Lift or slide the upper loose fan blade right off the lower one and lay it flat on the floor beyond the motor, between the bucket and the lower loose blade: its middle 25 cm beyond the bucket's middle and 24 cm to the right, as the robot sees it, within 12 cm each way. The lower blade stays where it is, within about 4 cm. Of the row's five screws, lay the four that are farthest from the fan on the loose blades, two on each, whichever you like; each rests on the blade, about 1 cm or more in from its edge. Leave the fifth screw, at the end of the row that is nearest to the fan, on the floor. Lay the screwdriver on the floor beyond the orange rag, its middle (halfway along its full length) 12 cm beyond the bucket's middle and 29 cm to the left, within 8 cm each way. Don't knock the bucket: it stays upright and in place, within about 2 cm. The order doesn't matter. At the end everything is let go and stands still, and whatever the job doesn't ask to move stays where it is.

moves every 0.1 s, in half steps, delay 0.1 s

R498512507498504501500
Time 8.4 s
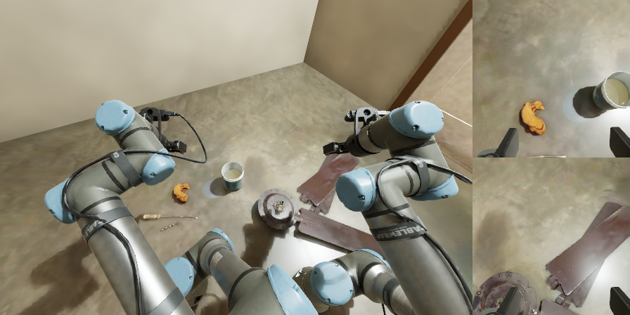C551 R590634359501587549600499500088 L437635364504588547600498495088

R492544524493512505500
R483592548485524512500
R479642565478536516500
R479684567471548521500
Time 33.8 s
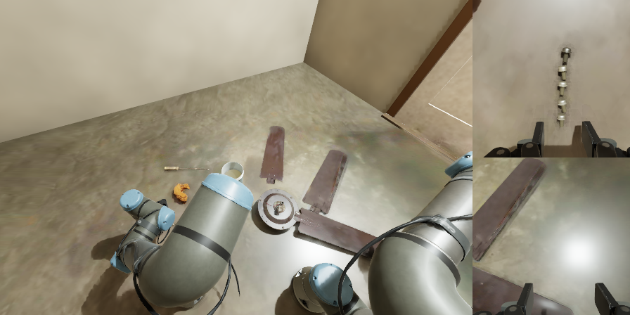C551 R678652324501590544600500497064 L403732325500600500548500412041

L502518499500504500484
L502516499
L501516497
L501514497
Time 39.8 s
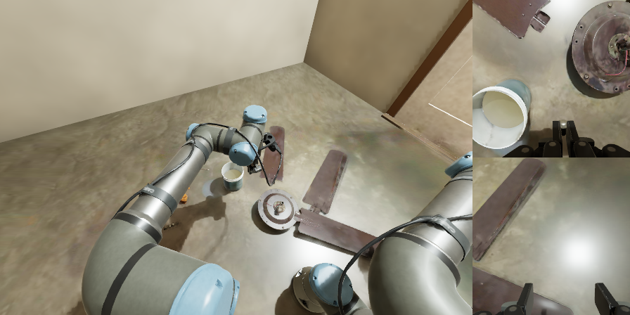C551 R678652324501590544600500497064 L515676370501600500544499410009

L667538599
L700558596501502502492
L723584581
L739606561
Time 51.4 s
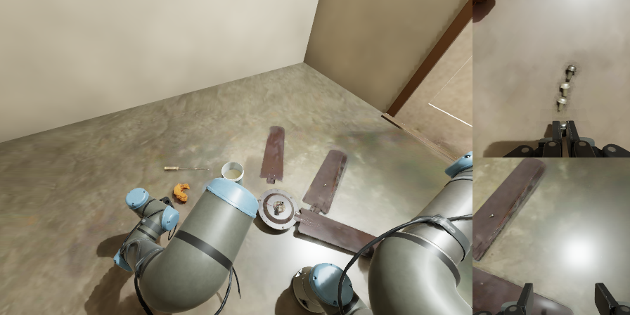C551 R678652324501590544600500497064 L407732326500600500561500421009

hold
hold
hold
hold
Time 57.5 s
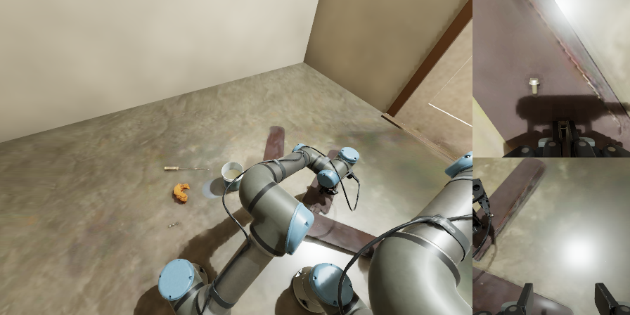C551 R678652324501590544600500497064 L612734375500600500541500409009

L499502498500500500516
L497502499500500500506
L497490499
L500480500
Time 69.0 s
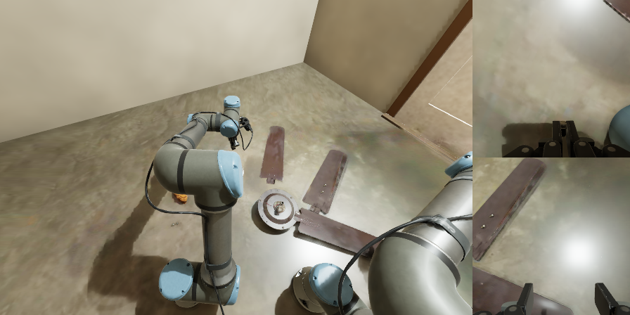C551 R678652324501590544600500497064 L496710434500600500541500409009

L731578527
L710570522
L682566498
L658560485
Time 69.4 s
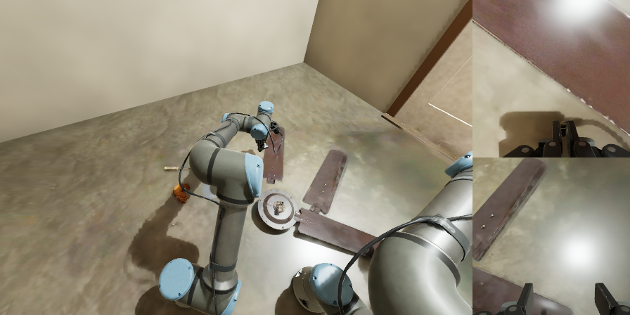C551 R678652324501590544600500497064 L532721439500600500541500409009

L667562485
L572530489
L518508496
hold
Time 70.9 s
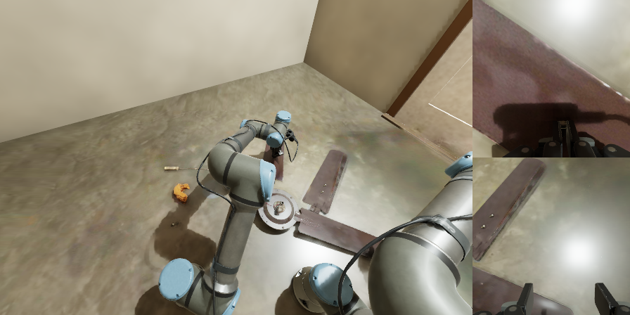C551 R678652324501590544600500497064 L554734437500600500541500409009

L500508500500500500516
L499506498500500500516
L499502498500500500506
L499492498
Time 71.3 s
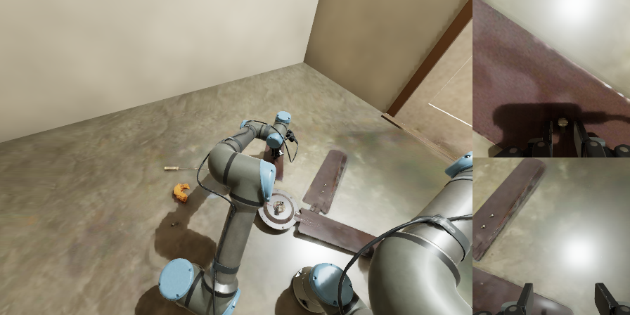C551 R678652324501590544600500497064 L554735437500600500541500409025

L500480500
L500470500
L501464502
L501474502
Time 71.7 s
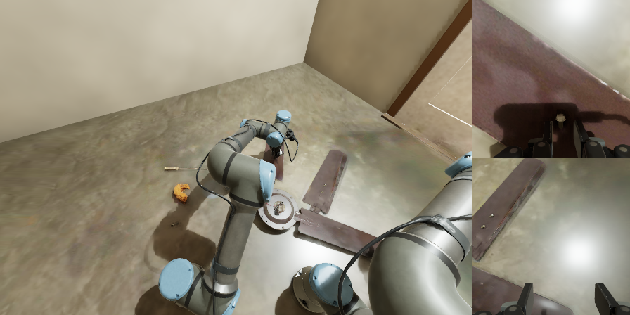C551 R678652324501590544600500497064 L554732437500600500541500409024

L501486502
L501496502
L501496502
hold
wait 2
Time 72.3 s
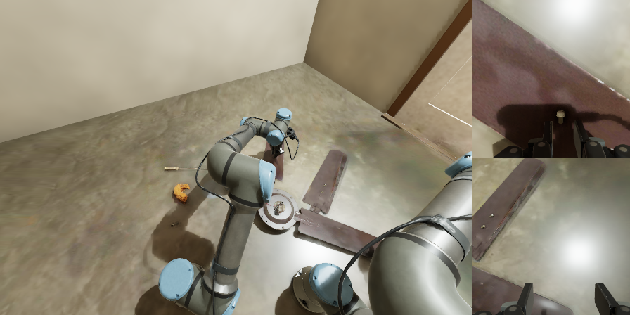C551 R678652324501590544600500497064 L554730437500600500541500409024

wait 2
L476490504
L411466513
L320434514500496500500
L243410501500492500500
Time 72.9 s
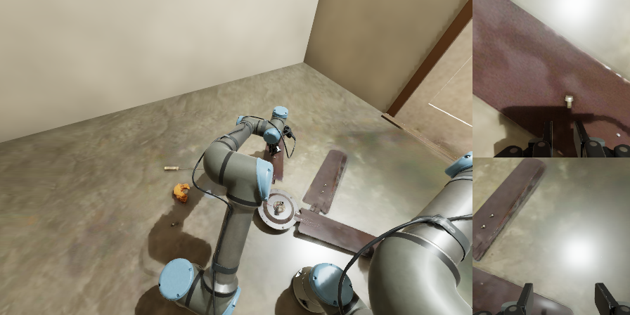C551 R678652324501590544600500497064 L545726438500600500541500409024

L200400474500490500500
L299436473
L301442448500496500500
L296448424500496500500
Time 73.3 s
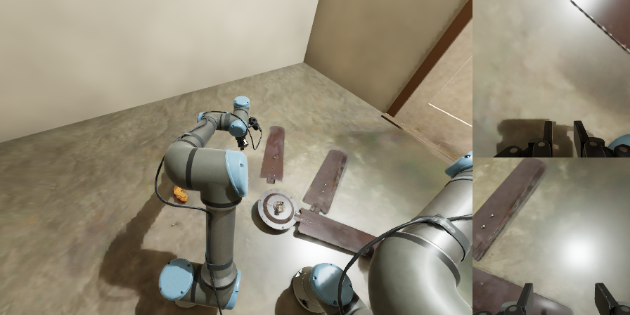C551 R678652324501590544600500497064 L501711435500600500546500411024

L247438389500492500500
L314458397500494500500
L386478426
L451492464
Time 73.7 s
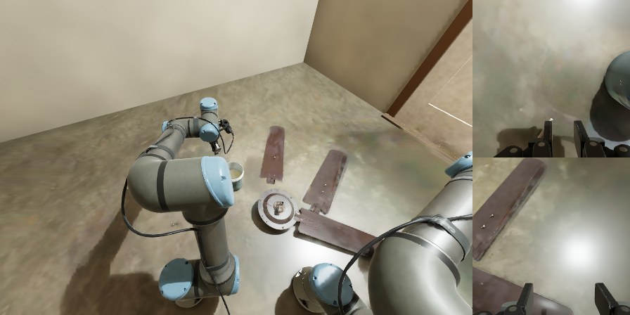C551 R678652324501590544600500497064 L464701418500600500549500413024

L488500491
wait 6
L489504493
L458508473
L413516442500496500500
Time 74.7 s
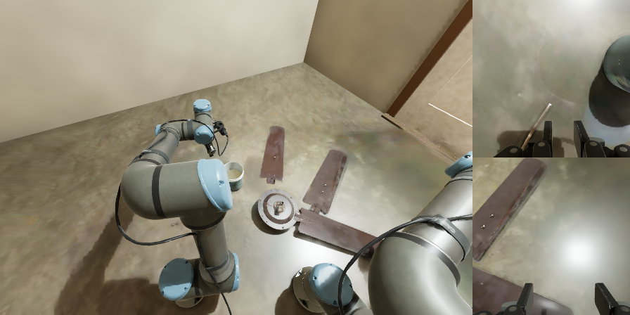C551 R678652324501590544600500497064 L460701415500600500549500413024

L376522409
L354532378500494500500
L350542348
L357552322500494500500
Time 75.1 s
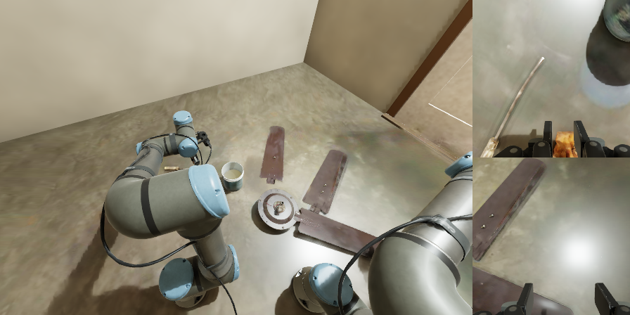C551 R678652324501590544600500497064 L441705401500600500550500414024

L379560305
L407566300500494500500
L438572303500494500500
L464574317500494500500
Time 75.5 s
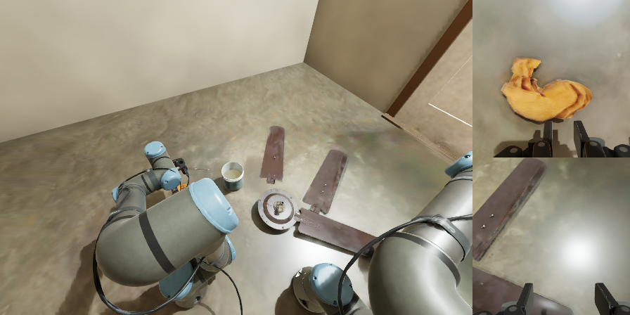C551 R678652324501590544600500497064 L417717363501600500553499415024

L488570343501494502500
L503562372
L511548407
L509530443
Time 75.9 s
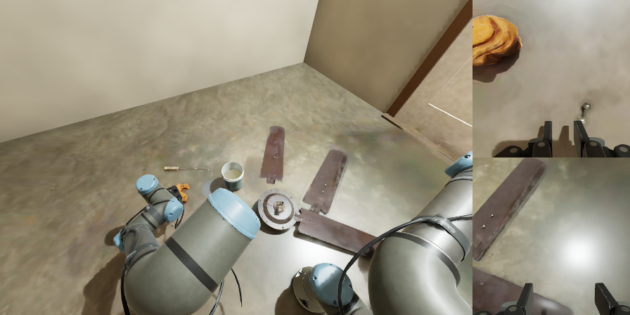C551 R678652324501590544600500497064 L414729336500600500556500417024

L505514477
L502504493
hold
hold
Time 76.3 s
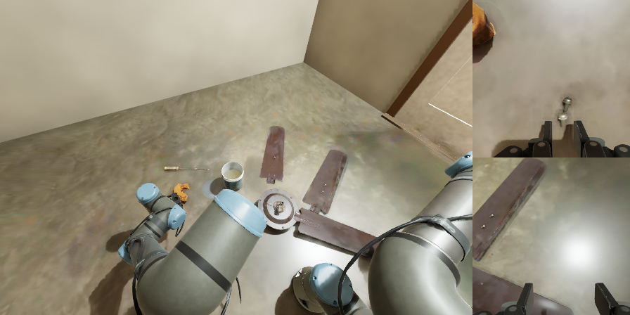C551 R678652324501590544600500497064 L415732331500600500556500417024

hold
hold
L501510497
L499516498
L499518498
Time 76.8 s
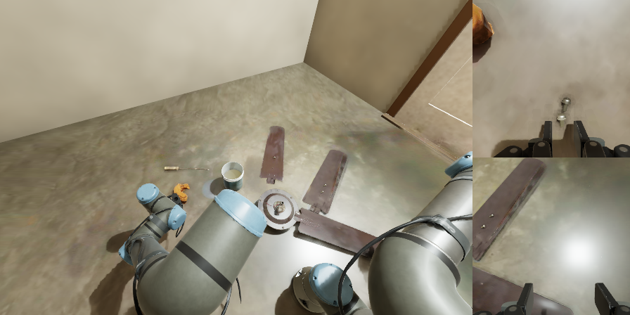C551 R678652324501590544600500497064 L415733330500600500556500417024

L500516500
L500516500
L500512500
L500508500
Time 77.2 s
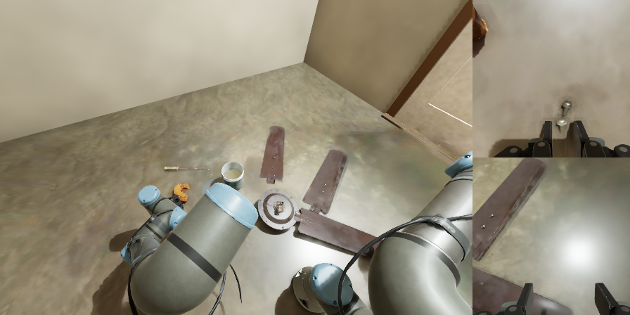C551 R678652324501590544600500497064 L415736330500600500556500417024

L500508500
L500508500
L500506500
L498502501500498500476
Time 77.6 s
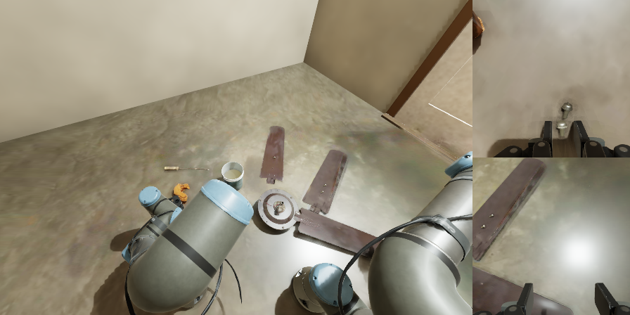C551 R678652324501590544600500497064 L415737330500600500556500417024

L498500501500498500476
L498500501500498500477
L498498501500500500492
L498498501500500500492
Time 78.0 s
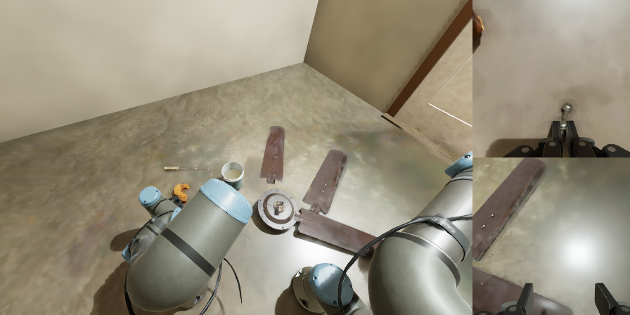C551 R678652324501590544600500497064 L415738330500600500557500418009

L498498501500500500492
hold
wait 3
L500488500
L500478500
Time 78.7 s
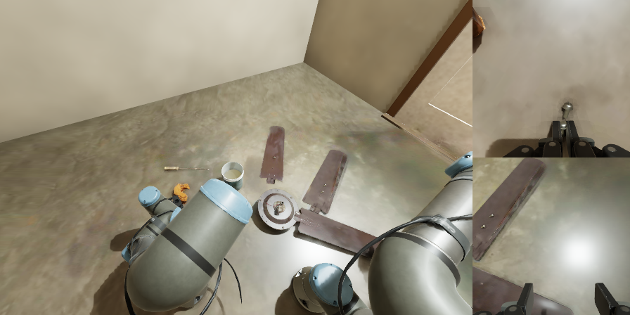C551 R678652324501590544600500497064 L415737330500600500557500418009

L501468502
L501468502
L500478500
L500490500
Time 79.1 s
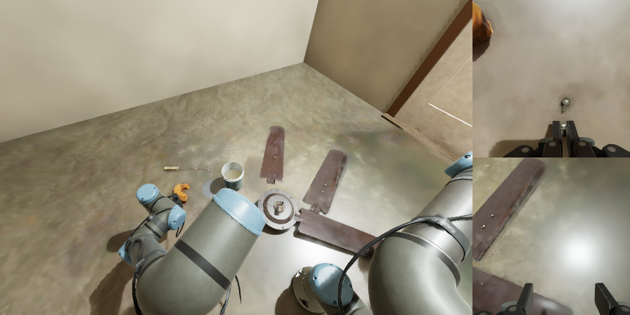C551 R678652324501590544600500497064 L415732330500600500557500418009

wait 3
L498496507
L494482525
L491462557500502500492
L489444589
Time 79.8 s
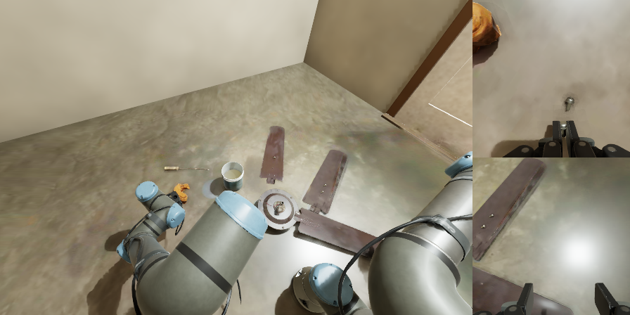C551 R678652324501590544600500497064 L415731332500600500557500418009

L496428618500506500492
L510418641
L532408661500506500492
L559406674500504500492
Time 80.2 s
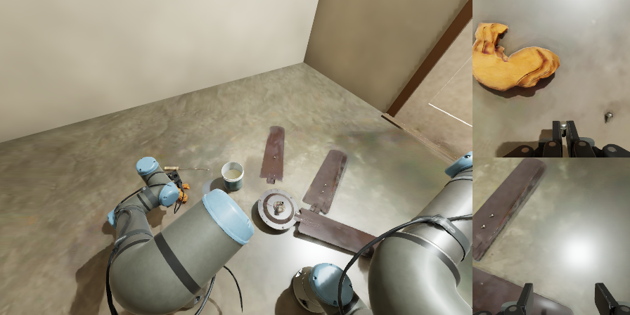C551 R678652324501590544600500497064 L414719351500600500555500416009

L584406680500506500492
L607410674
L628414660500506500492
L640422641
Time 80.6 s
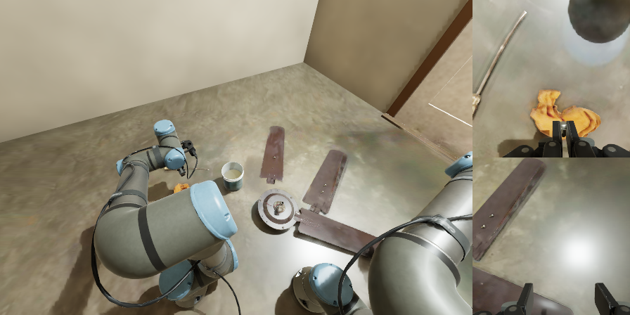C551 R678652324501590544600500497064 L427701383500600500552500415009

L640434618500506500492
L628448590
L603462563
L567476538
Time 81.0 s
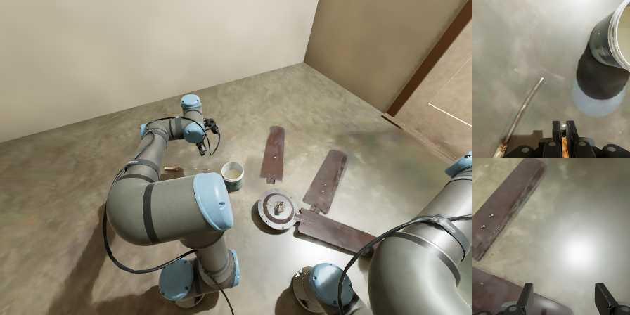C551 R678652324501590544600500497064 L455688407500600500550500413009

L529490515
L508498504
hold
hold
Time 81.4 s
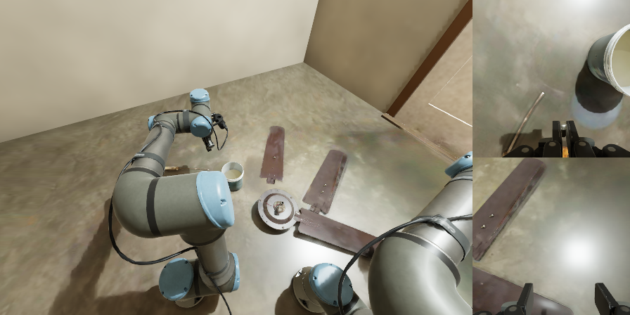C551 R678652324501590544600500497064 L461686410500600500550500413009

hold
L519508512500502500492
L575532543500504500492
L656566580500506500492
L740604599500508500492
L676578564
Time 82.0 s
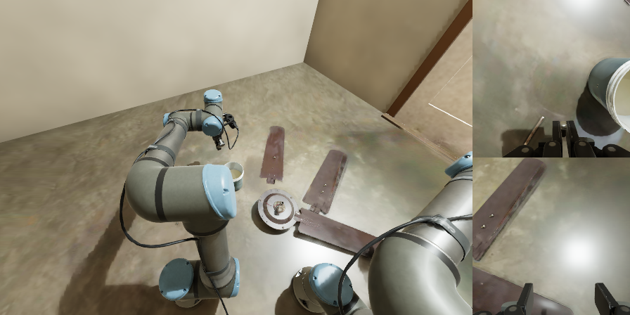C551 R678652324501590544600500497064 L472691417500600500548500412009

L707596549500506500492
L744618527500506500492
L723606522500506500492
L701604491500506500492
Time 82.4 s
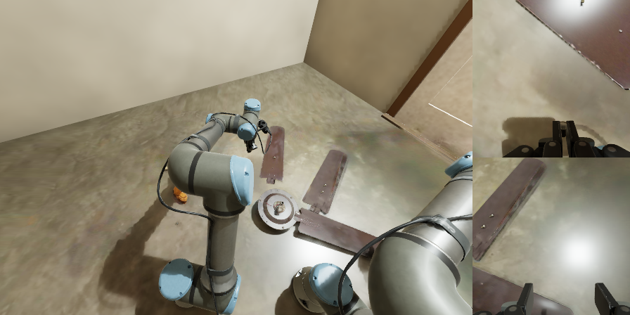C551 R678652324501590544600500497064 L520713428500600500544500410009

L678594481
L684598474500506500492
L582546485
L520512497
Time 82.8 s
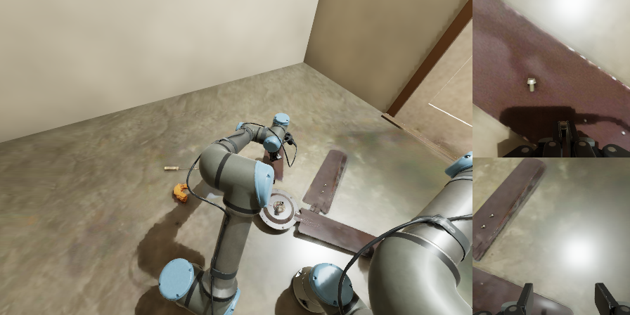C551 R678652324501590544600500497064 L550729425500600500541500409009

L501498502
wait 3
L501508502
L501516502
L501522502
L499522498
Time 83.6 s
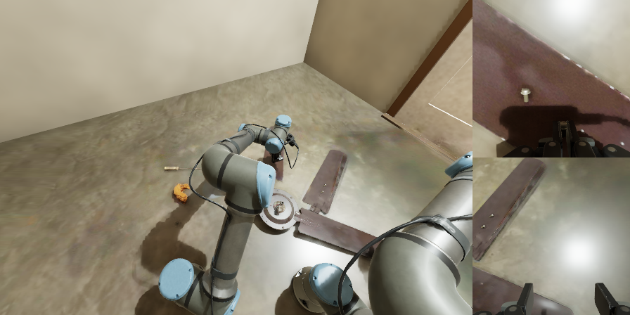C551 R678652324501590544600500497064 L552731425500600500541500409009

L499520498
L499516498
L499512498
L499510498
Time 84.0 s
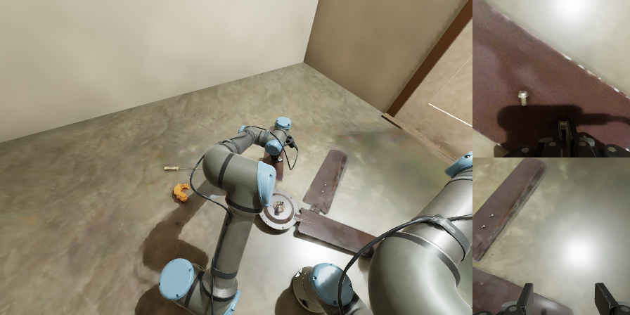C551 R678652324501590544600500497064 L552734425500600500541500409009

L499508498500500500516
L499508498500500500516
L499504498500500500516
L498502501500500500506
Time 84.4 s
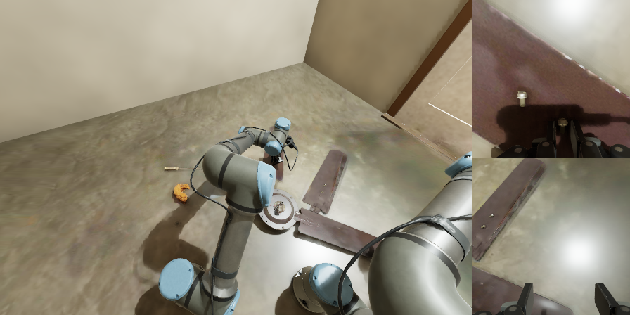C551 R678652324501590544600500497064 L552735425500600500541500409021

L498492501
L500482500
L500470500
L501464502
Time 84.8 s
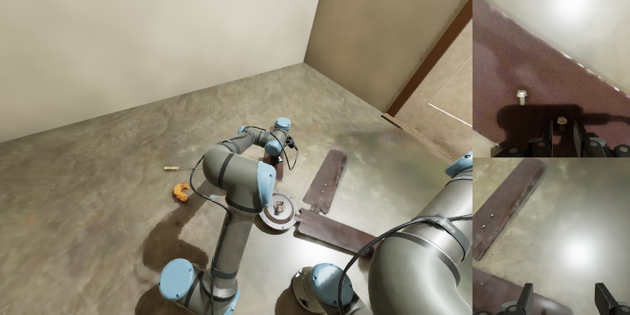C551 R678652324501590544600500497064 L551733425500600500541500409024

L500476500
L500488500
L500496500
hold
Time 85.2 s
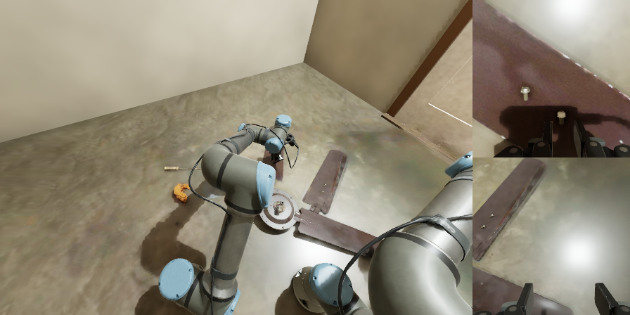C551 R678652324501590544600500497064 L552730425500600500541500409024

hold
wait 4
L491454488
L470356458
L447272423
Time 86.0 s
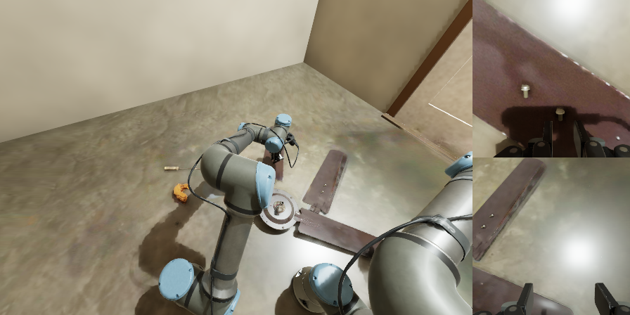C551 R678652324501590544600500497064 L551728424500600500541500409024

L446288420
L470386451
L491470486
hold
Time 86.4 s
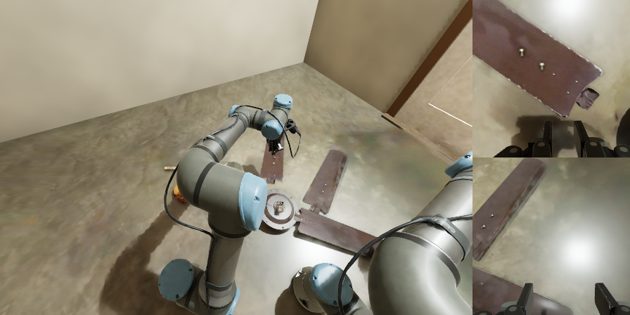C551 R678652324501590544600500497064 L543694412500600500541500409024

L501504502
L501504502
L501504502
hold
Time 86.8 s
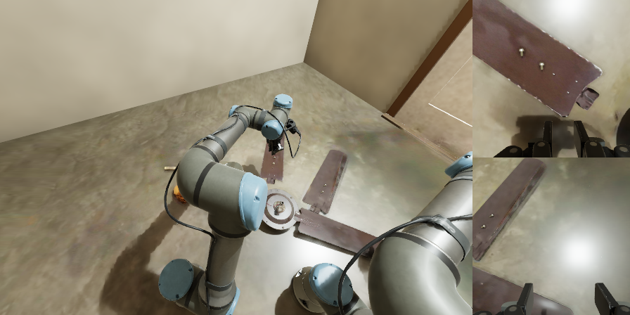C551 R678652324501590544600500497064 L543694412500600500541500409024

hold
hold
hold
hold
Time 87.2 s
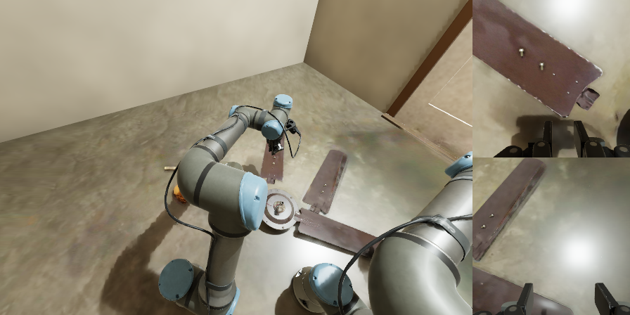C551 R678652324501590544600500497064 L543694412500600500541500409024

hold
hold
hold
hold
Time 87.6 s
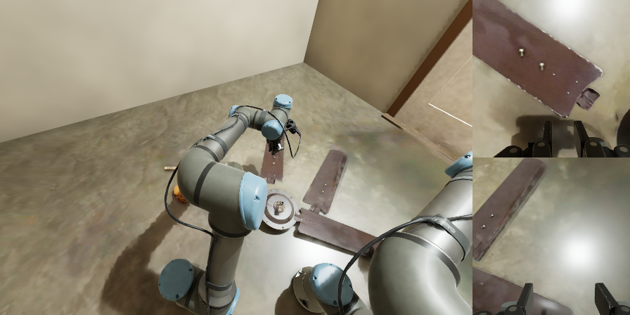C551 R678652324501590544600500497064 L543695412500600500541500409024

done
